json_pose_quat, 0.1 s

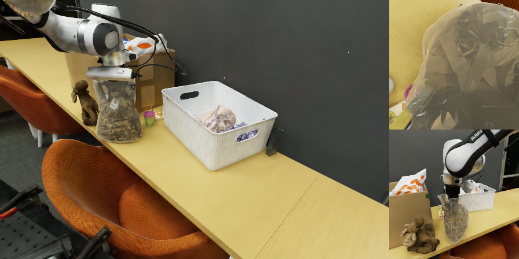R 719 206 122, 4 3 -100, -57 82 0, 55. Camera 164 -445 544, 74 42 -53, 53 -85 7
{"arm": {"position": [0.719, 0.206, 0.122], "rotation": [0.026, -0.300, 0.953, 0.008], "gripper": 0.055}}

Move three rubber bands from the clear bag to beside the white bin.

{"arm": {"position": [0.712, 0.202, 0.122], "rotation": [0.004, -0.288, 0.958, 0.002], "gripper": 0.048}}
